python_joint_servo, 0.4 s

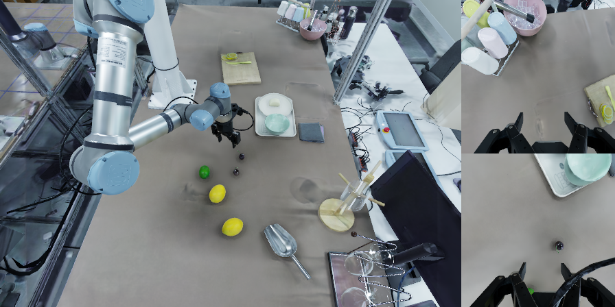R joints 38 -98 119 -74 109 0, 361 -443 101, 9 -5 -100, 88 -47 10, 77. L joints -87 -91 -92 -100 -143 1, 522 754 227, 8 -13 -99, -22 -97 11, 88. Camera 420 -1130 1005, -4 57 -82, 100 6 0
right.servo_j([0.658, -1.710, 2.083, -1.287, 1.907, -0.003])
right.gripper.move(0.077)
left.servo_j([-1.520, -1.587, -1.604, -1.749, -2.491, 0.018])
left.gripper.move(0.088)

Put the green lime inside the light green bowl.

right.servo_j([0.654, -2.041, 2.099, -0.966, 1.996, -0.014])
right.gripper.move(0.078)
